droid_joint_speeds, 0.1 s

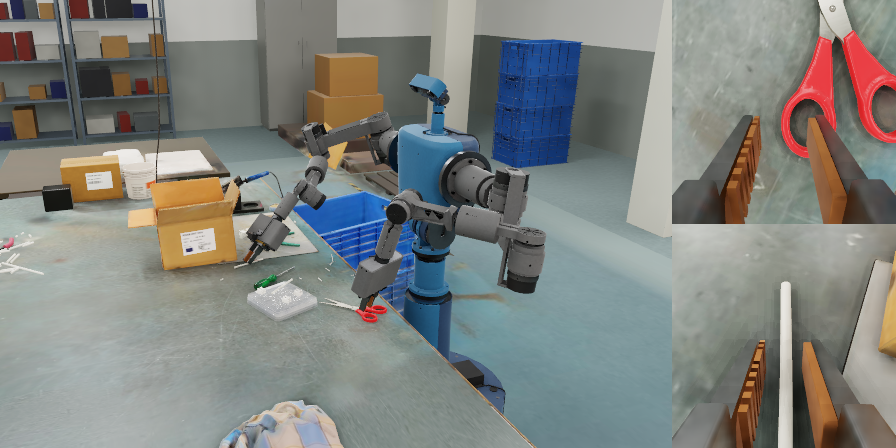R joints -21 68 -83 -148 -49 -120, 575 -149 19, 68 26 -69, 36 -93 0, 16. L joints -5 22 -115 -99 76 14, 366 331 52, 14 -28 -95, -88 -48 1, 21. Camera 942 1678 811, -32 -88 -34, -94 34 0

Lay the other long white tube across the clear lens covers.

[-0.03, 0.01, 0.02, -0.03, 0.01, 0.01, 0.78, 0.00, 0.00, 0.00, 0.00, 0.00, 0.00, 0.71]
